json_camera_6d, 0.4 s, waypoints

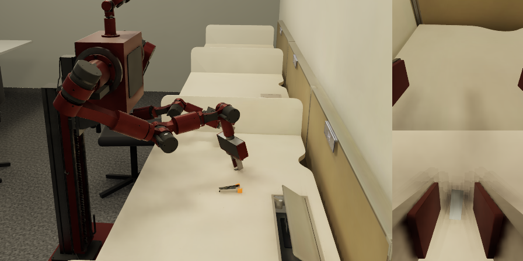R 185 155 2053, 27 84 47, 49 30 -82, 27. L 180 -25 2319, 93 38 2, -11 32 -94, 92. Camera 871, 0 -94 -34
{"right": {"position": [0.185, 0.155, 2.053], "rotation": [0.831, -0.448, 0.330, 0.488, 0.302, -0.819], "gripper": 0.027}, "left": {"position": [0.180, -0.025, 2.319], "rotation": [0.360, -0.869, -0.338, -0.108, 0.321, -0.941], "gripper": 0.092}}

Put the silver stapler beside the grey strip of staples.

{"right": {"position": [0.187, 0.117, 1.985], "rotation": [0.863, -0.500, 0.075, 0.260, 0.312, -0.914], "gripper": 0.091}, "left": {"position": [0.180, -0.025, 2.319], "rotation": [0.361, -0.869, -0.338, -0.107, 0.321, -0.941], "gripper": 0.092}}
